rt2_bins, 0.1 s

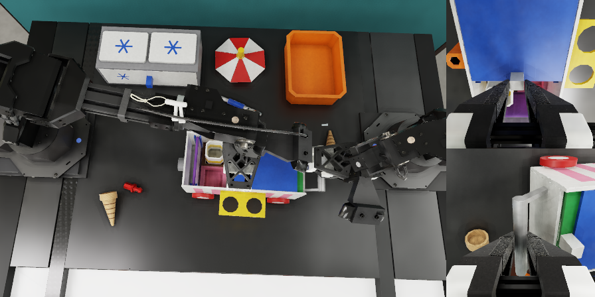R -81 -210 114, 1 26 -97, 4 97 26, 13. L -72 -21 150, 0 0 -100, -100 4 0, 16. Camera -219 13 791, 26 0 -97, 3 -100 1

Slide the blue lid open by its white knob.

0 128 128 128 128 128 128 255 128 127 128 128 128 128 255
